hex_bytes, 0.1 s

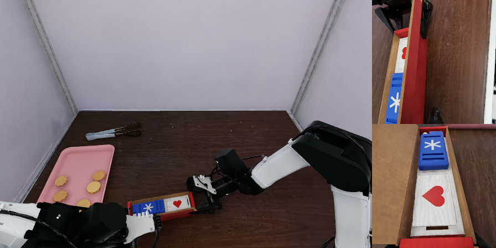R 16 640 365, -85 50 -17, -20 0 98, 62. L -110 587 257, 60 69 40, 20 35 -92, 0. Camera 665, 0 64 77, 100 0 0

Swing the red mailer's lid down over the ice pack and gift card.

8008008008008008006328207A57EA7E981880FFFF
